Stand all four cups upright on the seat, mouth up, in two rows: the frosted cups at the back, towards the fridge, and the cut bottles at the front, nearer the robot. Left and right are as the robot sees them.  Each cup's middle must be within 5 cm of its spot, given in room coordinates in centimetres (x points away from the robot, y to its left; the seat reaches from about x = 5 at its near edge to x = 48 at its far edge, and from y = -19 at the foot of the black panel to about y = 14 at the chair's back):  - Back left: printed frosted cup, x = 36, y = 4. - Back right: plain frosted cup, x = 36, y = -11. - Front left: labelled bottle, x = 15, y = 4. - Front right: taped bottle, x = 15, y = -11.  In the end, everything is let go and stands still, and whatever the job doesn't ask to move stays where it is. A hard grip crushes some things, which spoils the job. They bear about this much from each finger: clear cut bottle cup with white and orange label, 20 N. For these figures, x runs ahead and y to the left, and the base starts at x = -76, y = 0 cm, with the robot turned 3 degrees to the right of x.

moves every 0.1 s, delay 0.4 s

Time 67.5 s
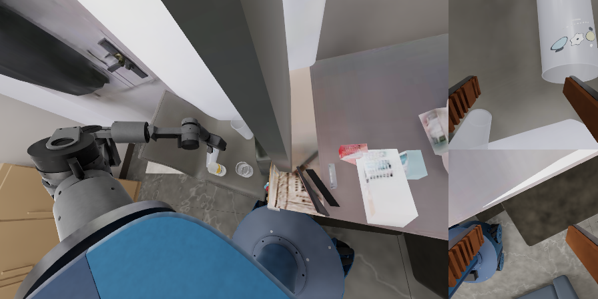C558 R632589209507599510582500443068 L410674321487599505411486544067 E542579

L471508479484487505500
L479504479484487503500
L487502482486488501500
L494500487490490499500
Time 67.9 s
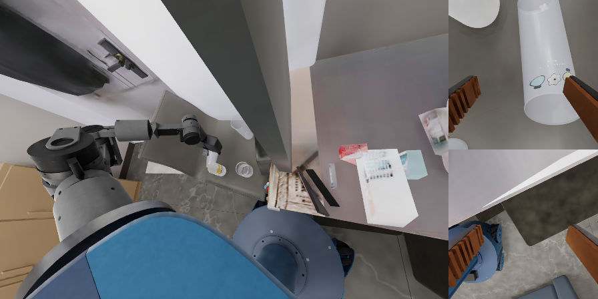C558 R632589209507599510582500443068 L398678316480597488408485536067 E542579

L498499492494494499500
L499500497
hold
hold
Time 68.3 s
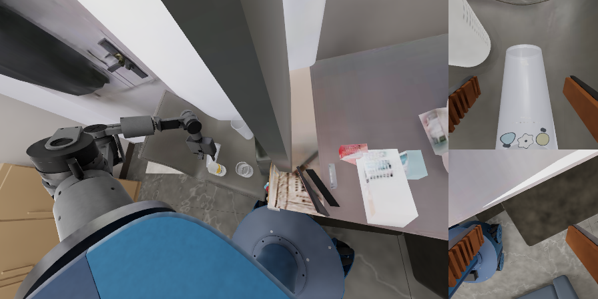C558 R632589209507599510582500443068 L389680307481591463403488521067 E542579

hold
hold
L499504501500501500500
L498509503500502500500
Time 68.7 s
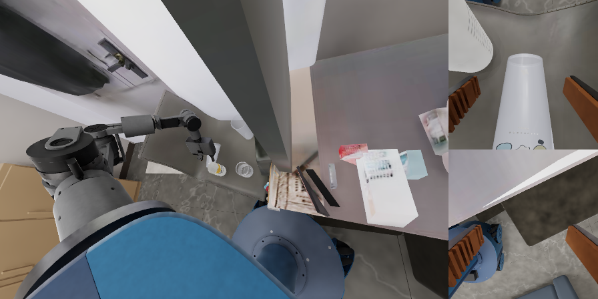C558 R632589209507599510582500443068 L389680306482590459402489518067 E542579

L498512503
L498512503
L499507502
L499508501
L498512502
L499513502
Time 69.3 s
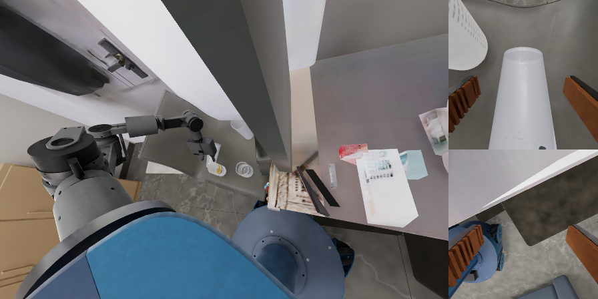C558 R632589209507599510582500443068 L388683307482590459403489520067 E542579

L499513502
L499511501
L499510500
L500508501
